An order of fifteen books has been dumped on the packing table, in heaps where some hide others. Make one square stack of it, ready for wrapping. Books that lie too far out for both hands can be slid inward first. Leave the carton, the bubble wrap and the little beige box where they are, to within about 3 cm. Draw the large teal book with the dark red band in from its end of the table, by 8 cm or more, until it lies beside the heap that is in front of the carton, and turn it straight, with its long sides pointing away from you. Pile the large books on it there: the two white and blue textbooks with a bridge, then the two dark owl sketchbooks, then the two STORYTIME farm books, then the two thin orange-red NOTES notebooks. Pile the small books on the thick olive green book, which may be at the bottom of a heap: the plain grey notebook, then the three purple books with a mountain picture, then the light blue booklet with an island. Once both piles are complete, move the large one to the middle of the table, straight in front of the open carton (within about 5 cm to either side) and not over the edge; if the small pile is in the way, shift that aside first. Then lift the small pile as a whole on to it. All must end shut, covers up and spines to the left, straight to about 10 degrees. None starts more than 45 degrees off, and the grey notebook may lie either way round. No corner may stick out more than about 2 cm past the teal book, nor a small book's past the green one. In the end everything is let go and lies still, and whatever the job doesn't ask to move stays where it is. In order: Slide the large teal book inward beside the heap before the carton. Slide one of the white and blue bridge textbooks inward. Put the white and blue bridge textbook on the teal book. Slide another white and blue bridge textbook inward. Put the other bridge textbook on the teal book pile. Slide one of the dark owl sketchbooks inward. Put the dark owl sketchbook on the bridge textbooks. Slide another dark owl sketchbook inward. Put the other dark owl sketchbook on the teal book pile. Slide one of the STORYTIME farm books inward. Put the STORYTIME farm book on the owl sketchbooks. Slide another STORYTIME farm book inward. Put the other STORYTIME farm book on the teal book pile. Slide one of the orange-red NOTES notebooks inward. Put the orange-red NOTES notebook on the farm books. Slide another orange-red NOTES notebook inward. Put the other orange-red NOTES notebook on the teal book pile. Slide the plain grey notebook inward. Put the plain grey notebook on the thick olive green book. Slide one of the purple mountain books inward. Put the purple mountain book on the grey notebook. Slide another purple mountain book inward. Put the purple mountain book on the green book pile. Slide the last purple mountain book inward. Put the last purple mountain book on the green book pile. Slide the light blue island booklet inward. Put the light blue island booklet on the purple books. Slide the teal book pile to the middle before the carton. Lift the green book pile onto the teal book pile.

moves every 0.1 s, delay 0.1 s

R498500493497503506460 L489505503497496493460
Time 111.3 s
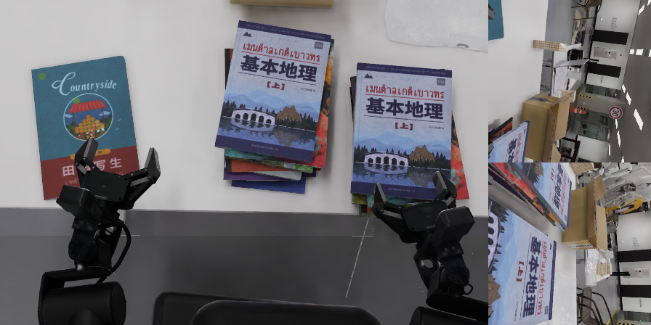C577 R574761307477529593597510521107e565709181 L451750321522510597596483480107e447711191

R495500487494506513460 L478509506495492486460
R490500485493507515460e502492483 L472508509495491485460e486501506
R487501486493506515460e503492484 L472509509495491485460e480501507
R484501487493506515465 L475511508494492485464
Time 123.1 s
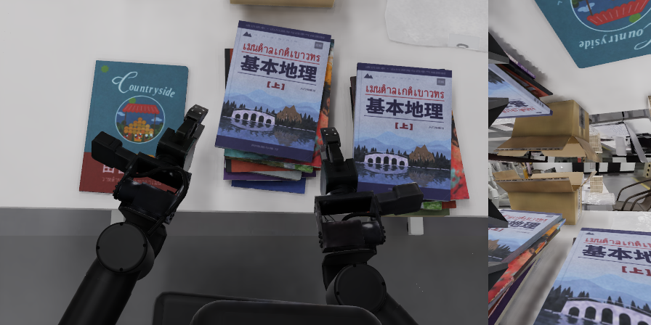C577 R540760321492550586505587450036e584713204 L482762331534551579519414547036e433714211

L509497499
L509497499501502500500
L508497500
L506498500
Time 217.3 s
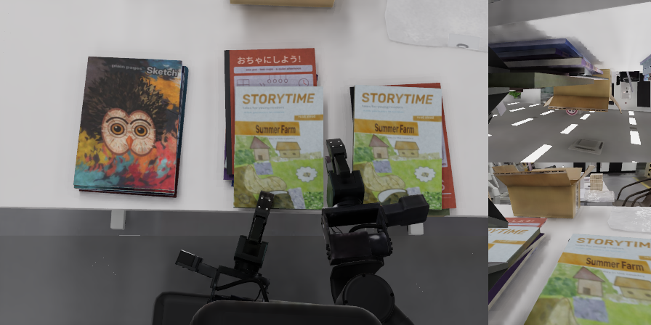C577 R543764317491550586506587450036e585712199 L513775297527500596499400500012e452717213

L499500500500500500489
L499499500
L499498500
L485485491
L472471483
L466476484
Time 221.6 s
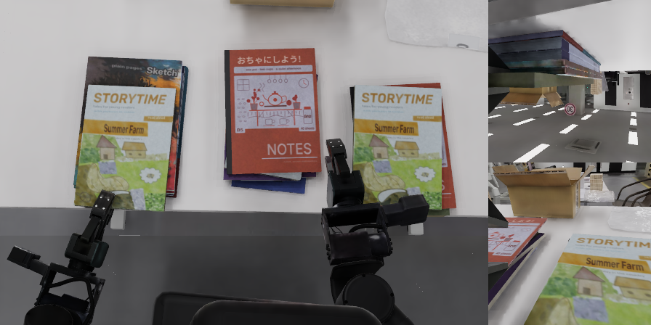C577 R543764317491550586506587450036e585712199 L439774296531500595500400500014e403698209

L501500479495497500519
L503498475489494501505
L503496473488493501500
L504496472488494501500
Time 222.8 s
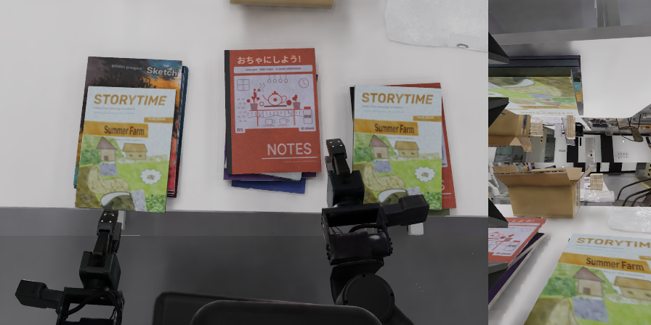C577 R543764317491550586506587450036e585712199 L443770286506540592502408540036e398690199

L501499528
L500500531
L501499529
L500499518
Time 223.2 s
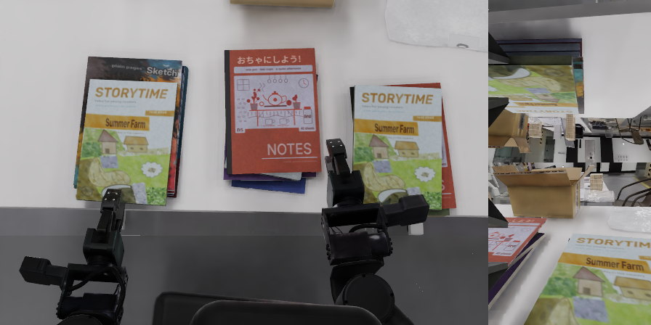C577 R543764317491550586506587450036e585712199 L444769296506540591502409540036e399693203

L500500514
L500501514e505506503
L500500514e505506503
L499499512
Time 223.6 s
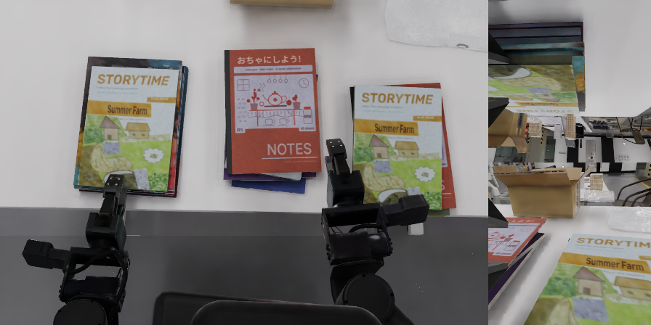C577 R543764317491550586506587450036e585712199 L444769302506540591502409540036e400695206

L499500510
L499500509
L499500509
L499500508
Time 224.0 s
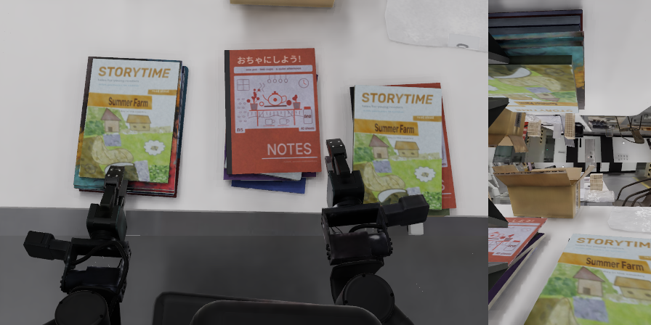C577 R543764317491550586506587450036e585712199 L444769306506540591502408540036e401696207

L500500508
L500500505
L500500502
hold
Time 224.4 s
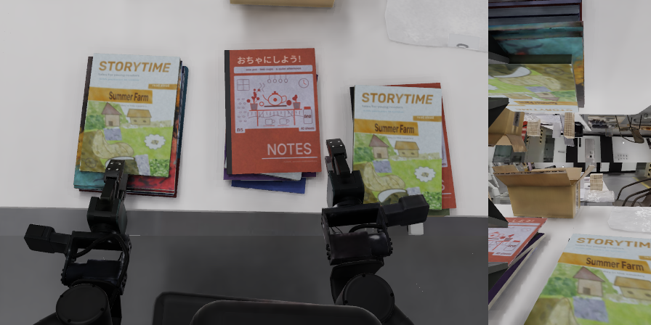C577 R543764317491550586506587450036e585712199 L444769308506540591502408540036e401696208

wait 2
R512501497 L499499488
R523502495500499500500 L499498476
R527502495 L513496482499502500500
R523501496501499499500 L528493494498504501500
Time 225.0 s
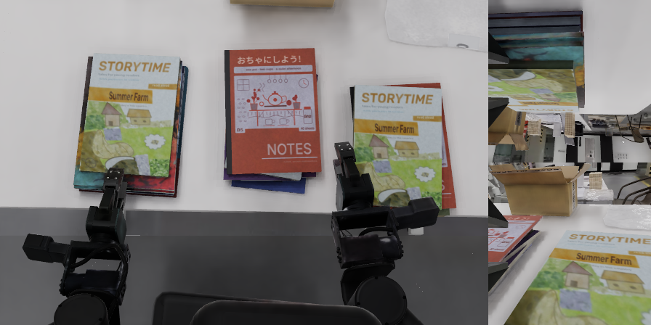C577 R549765315490550586506586450036e589710197 L445768303506540591502408540036e401695206

R520500495 L537491501499506500500
R513500497 L525494501500504499500
R512500498500499500500 L523498502499503499500
R515500497 L531499502499505500500
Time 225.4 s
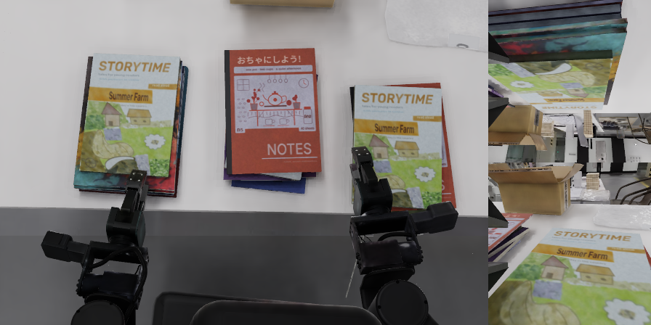C577 R555765313489550586507587450036e594707195 L456766303512541590505409541036e403698207

R521500497 L538498502499506500500e516513501
R513500497 L524500501499503500500e512509499
R512500497500499500500 L524501501499503499500
R515500497 L531501502499505500500
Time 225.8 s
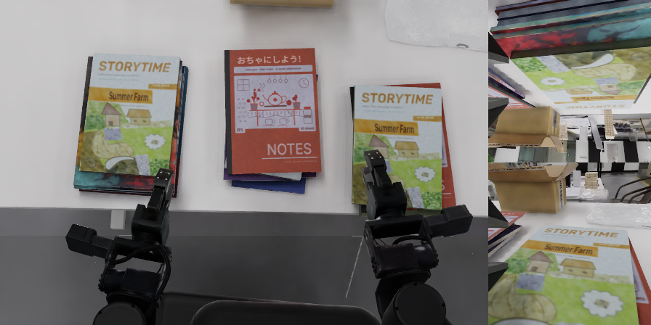C577 R561766312489550586507587450036e598705193 L468765303517543589508410542036e408702208

R520500497501499499500 L538500502499506500500
R513499498 L525500501500504500500
R513500497 L525500502500504500500
R516500497500499500500 L531502502499505500500
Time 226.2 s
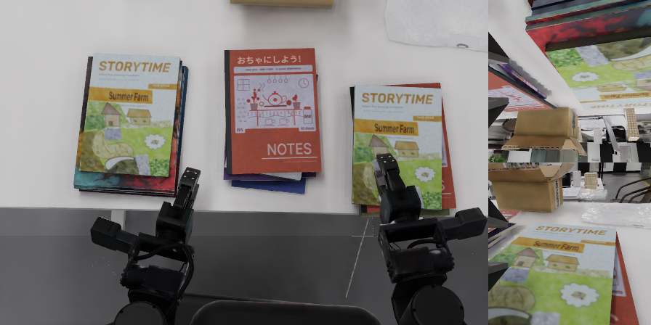C577 R567766310488550586508587451036e602702192 L480765303523544587512410542036e413706211

R520501496 L538501502499505500500e520512504
R514500498e504495494 L525500501499503500500e515508501
R513501497500499500500e504496494 L525501501499504499500
R516501496 L531502502499505500500
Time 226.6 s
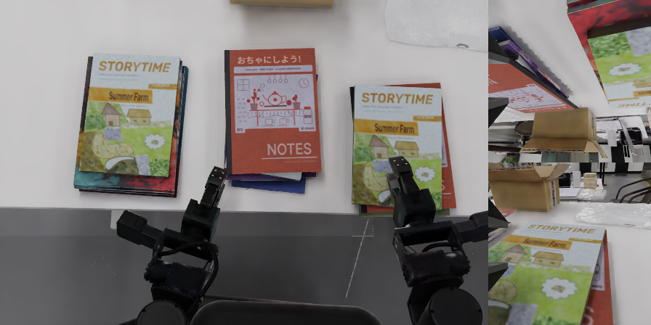C577 R572766309487550586508587451036e605700191 L492766304529545585514411542036e419709212

R521501496 L537501502499506500500
R514501497 L525501501500504500500
R514502497500499499500 L524501502500504500500
R516501496 L532502502499505501500
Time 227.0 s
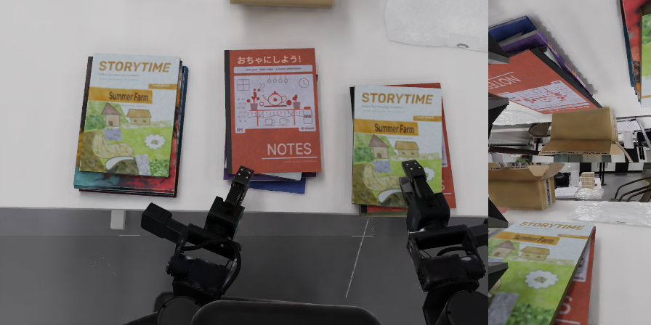C577 R578767307486550586508587451036e608697189 L504766304534546582518411542036e425712215

R521501496500499499500 L538501502499505500500e524508506
R514501497 L526500501499504500500e517505502
R514501497 L523502502499503500500
R516501497500499500500 L529502504499504500500
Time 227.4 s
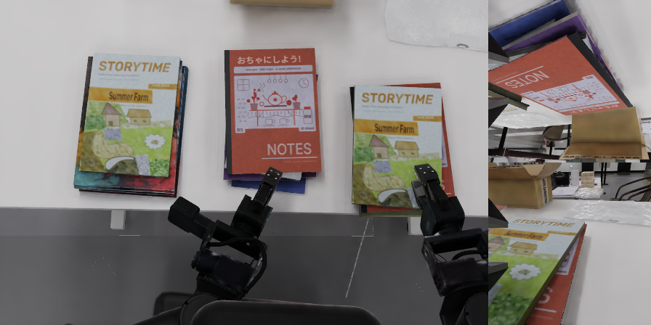C577 R584767306485550585509587451036e612694189 L517767304539547579521412542036e432715218

R520502496 L537501503499506500500
R515501498 L525500502500504500500
R514501497 L524501502500504500500
R516501496500499500500 L531503501499505500500
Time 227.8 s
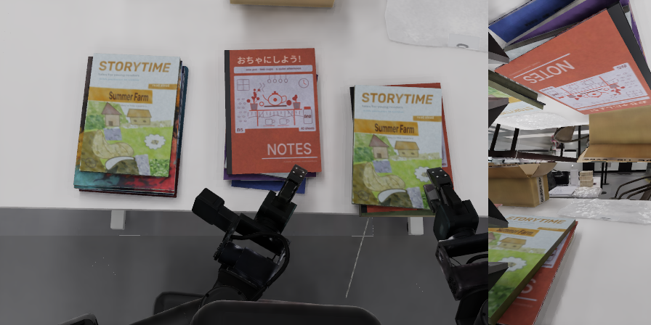C577 R590768304485550585509587451036e614691188 L528767305544548576524412541036e439716221

R519501496 L536501502499505500500
R514501498 L525500501499504500500
R511500498500499500500 L520500501500503500500
R510500498 L519502501500503501500
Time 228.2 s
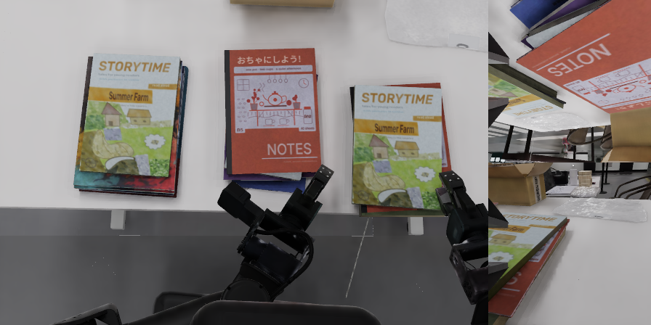C577 R595769303484550585509587451036e617689188 L540768305549549573527413541036e447717225

R512500498e501498498 L520501500500503500500
R509500499e499500497 L515501501499502500500
R507501499 L511501500e505499512
R505501499 L509501500500502500500e502499513
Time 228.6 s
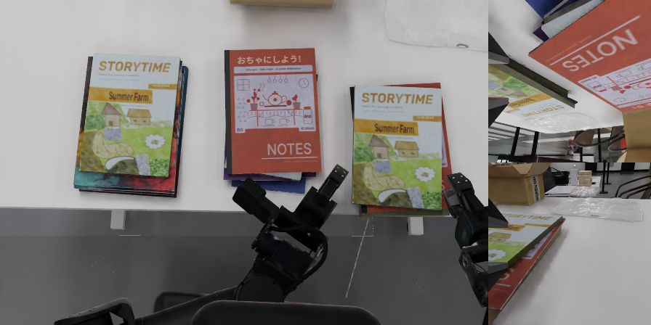C577 R599769302483550585510587451036e617688188 L546769305550550571528413541036e451717227

R504500499 L509499501
R505499499 L507501501
R505499500 L508501500500501500500
R505500500501499500500 L508501499
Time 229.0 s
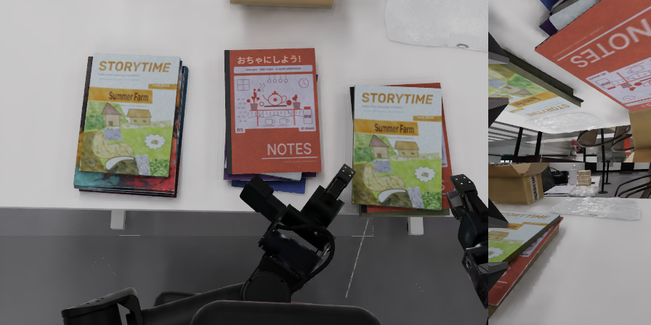C577 R600769301483550585510587451036e618687188 L550769305552549570529413540036e453717230

R503500500 L505500500500501500500
R503499501 L503500499e498499508
R501498501 Le497499507
R501498501
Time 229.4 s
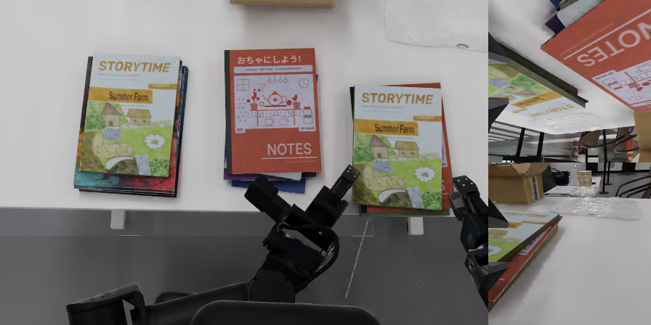C577 R601769301483550585510587451036e618687188 L551769305552550569529413540036e454716232

R501498501
hold
hold
hold
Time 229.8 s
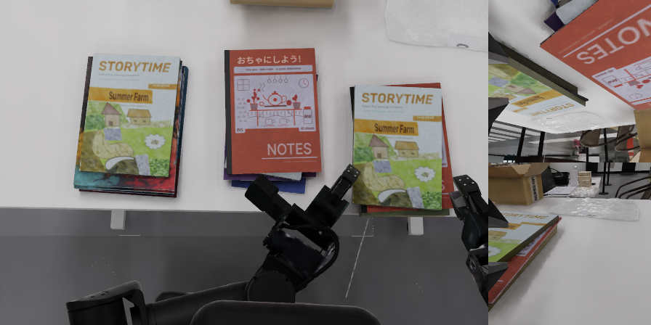C577 R602769301483550585510587452036e618687188 L551769305553549569530413539036e454716233

hold
R499511500 L499511499
R498522500 L499522499
R494516500 L502517499
R491504502 L507504500
R490499502 L511498501
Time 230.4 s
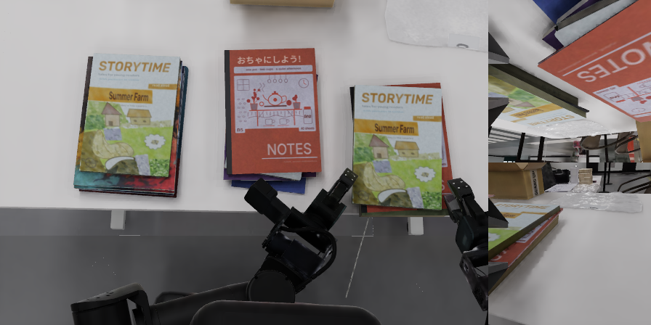C577 R600774301482550585510587451036e616690189 L552775305553550569530413540036e456716232

R489500501 L510499501
R492500498 L507499498e504499507
R493500494 L506498493e501499505
R494500486499497501500 L508497483500501500500
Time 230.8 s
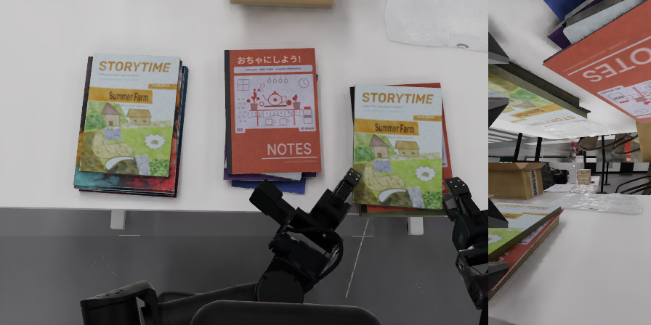C577 R599774301484550585510587452036e615690189 L553775305551550570530413540036e458716233

R495500479499496501500 L509497474500500499500
R497500476500497501500 L510498469499499499500
R497501475500497501500 L510498468499499499500
R497501479499497500500 L510498473
